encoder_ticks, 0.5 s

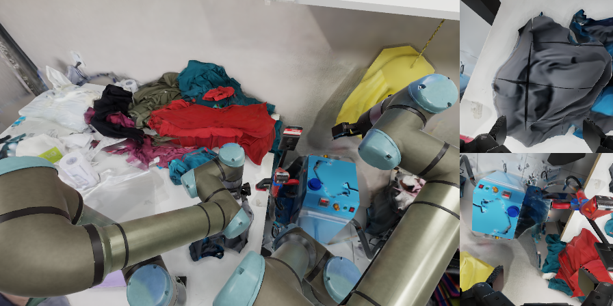R joints 44 -127 112 -95 -71 -42, 368 -337 423, 46 -1 -89, 0 100 -1, 88. L joints 31 -100 132 -124 -90 -66, 306 32 124, 2 -1 -100, -15 99 -1, 88. Camera -118 69 967, 62 -4 -78, -5 -100 2
2547,600,3318,964,1235,1572,88,2405,914,3554,632,1028,1293,88

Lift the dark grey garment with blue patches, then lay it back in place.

2547,600,3318,964,1235,1572,88,2389,929,3567,613,1022,1277,88
